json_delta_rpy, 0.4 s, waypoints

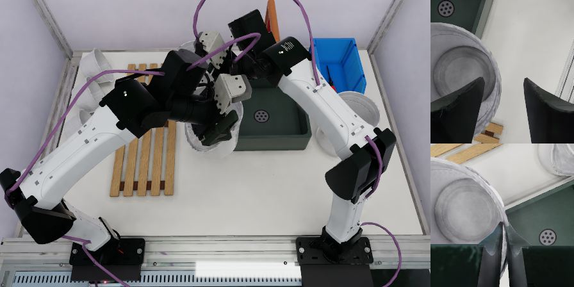R 347 -2 285, 33 63 -70, 92 -39 7, 2. L 208 -14 321, 25 -74 -63, -95 -30 -3, 39. Camera -171 1 943, 48 1 -88, 0 -100 -1

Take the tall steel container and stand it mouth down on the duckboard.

{"right": {"position": {"x": -8.6, "y": -3.3, "z": -16.4}, "rotation": {"roll": -0.4, "pitch": 5.7, "yaw": -1.5}, "grip": 0.00}, "left": {"position": {"x": 1.4, "y": 0.7, "z": -1.2}, "rotation": {"roll": -0.3, "pitch": 0.6, "yaw": -0.1}}}
